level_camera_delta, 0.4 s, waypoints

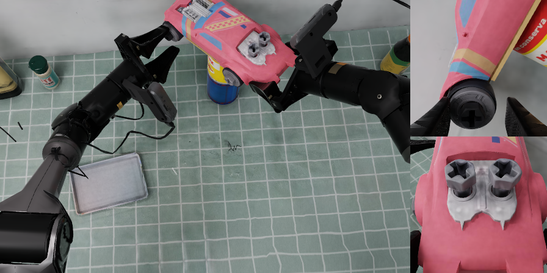R 120 702 362, -58 64 50, 66 0 75, 92. L -71 730 427, 66 2 75, 32 90 -30, 41. Camera 953, 0 95 32, 100 0 0

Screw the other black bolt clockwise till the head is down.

R500500500500500500490 L497499503424500413501
